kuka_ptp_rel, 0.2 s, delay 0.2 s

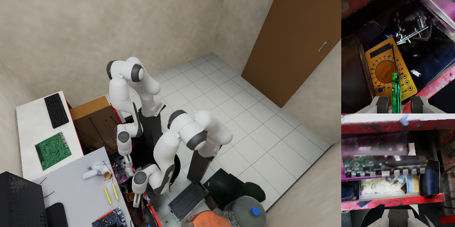R joints 13 18 8 -141 -33 162 123, 451 -108 229, 15 -8 -99, -43 -90 1, 0. L joints -15 34 -3 -124 -5 168 88, 559 117 186, 15 -10 -98, -83 -56 -7, 24. Camera 624 441 1429, -46 -36 -81, -62 78 0

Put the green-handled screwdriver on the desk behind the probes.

L: PTP_REL {A1 -0.06, A2 1.56, A3 0.01, A4 0.84, A5 0.03, A6 0.74, A7 -0.03}
L: GRIP(25.3)
